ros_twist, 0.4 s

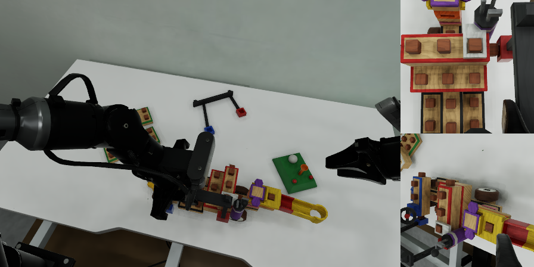R 288 -233 225, 14 63 -76, 9 -78 -62, 36. L 190 27 191, -1 -50 -87, -100 3 0, 21. Camera 21 -22 643, 56 12 -82, 21 -98 0

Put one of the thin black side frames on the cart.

right_twist: {linear: {x: 0.000, y: 0.000, z: 0.000}, angular: {x: 0.00, y: 0.00, z: 0.00}}
right_gripper: {position: 0.036}
left_twist: {linear: {x: 0.015, y: 0.000, z: -0.001}, angular: {x: 0.00, y: 0.00, z: 0.00}}
left_gripper: {position: 0.000}
